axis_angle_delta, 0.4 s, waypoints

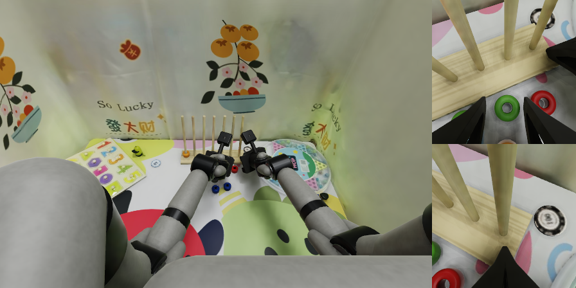R 618 -54 24, 66 35 -66, 47 -88 1, 0. L 585 27 41, 65 -28 -71, -40 -92 0, 37. Base. Camera 67 60 667, 70 0 -71, 0 -100 1

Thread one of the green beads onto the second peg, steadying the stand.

right position: -0.1 0.0 -0.1; rotation: 0.67 -0.57 0.47 0.5
left position: 0.1 -0.1 0.0; rotation: -0.94 -0.30 0.17 0.7; gripper: 3.6
base: 0.0 0.0 -0.1
